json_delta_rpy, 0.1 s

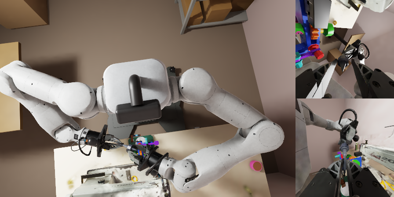R 185 -112 231, 34 94 -2, 94 -34 -7, 7. L 204 -69 255, -46 -78 -43, 38 -61 70, 45. Camera 113 18 1047, -16 2 -99, 14 99 0

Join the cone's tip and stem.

{"right": {"grip": 0.00}, "left": {"position": {"x": 1.7, "y": 2.5, "z": 1.3}, "grip": 0.56}}
